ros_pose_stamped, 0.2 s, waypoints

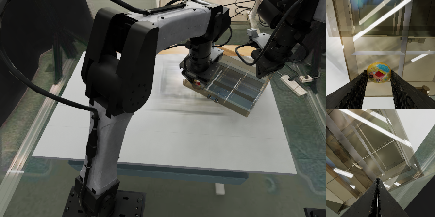R 395 -121 112, 10 5 -99, 42 -91 0, 3. L 374 69 86, 10 -7 -99, -53 -85 0, 42. Camera -55 123 558, 56 9 -82, 9 -99 -5
right_pose: {position: {x: 0.3950, y: -0.1206, z: 0.1123}, orientation: {x: -0.975, y: -0.216, z: -0.055, w: 0.012}}
right_gripper: {position: 0.0029}
left_pose: {position: {x: 0.3739, y: 0.0692, z: 0.0864}, orientation: {x: 0.960, y: -0.274, z: 0.058, w: 0.018}}
left_gripper: {position: 0.0417}

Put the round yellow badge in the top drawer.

right_pose: {position: {x: 0.3826, y: -0.1260, z: 0.0851}, orientation: {x: -0.975, y: -0.221, z: -0.018, w: 0.004}}
right_gripper: {position: 0.0020}
left_pose: {position: {x: 0.3775, y: 0.0665, z: 0.0862}, orientation: {x: 0.959, y: -0.271, z: 0.082, w: 0.023}}
left_gripper: {position: 0.0350}
